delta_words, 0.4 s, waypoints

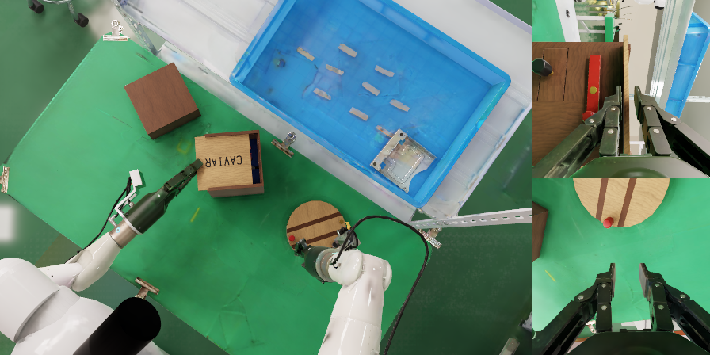R 91 1350 12, -19 98 8, 55 17 -82, 29. L -186 1399 264, 72 0 69, -1 -100 0, 15. Camera 1539, 0 99 16, 100 0 0

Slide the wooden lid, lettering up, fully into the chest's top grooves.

R right 0 open 1 L left 15 down 1 near 1 tipaway 0 close 1
